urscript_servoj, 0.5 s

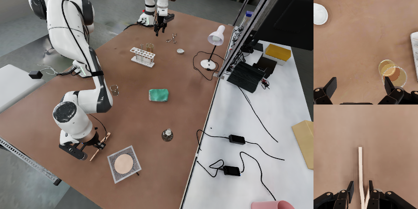R joints -28 42 -19 -95 17 134 35, 489 -1005 40, 0 0 -100, -100 -1 0, 32. L joints -31 22 -26 -107 12 126 -49, 365 26 178, 0 0 -100, -23 -97 0, 89. Camera 828 -1091 760, -20 55 -81, 90 44 7
servoj([-0.4969, 0.7327, -0.3266, -1.6642, 0.2963, 2.3391, 0.6160]) # right
rq_move(163) # right
servoj([-0.5440, 0.3768, -0.4542, -1.8752, 0.2056, 2.1950, -0.8536]) # left
rq_move(0) # left

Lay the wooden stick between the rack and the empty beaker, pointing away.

servoj([-0.5161, 0.7971, -0.3123, -1.6229, 0.3115, 2.3615, 0.6049]) # right
rq_move(255) # right
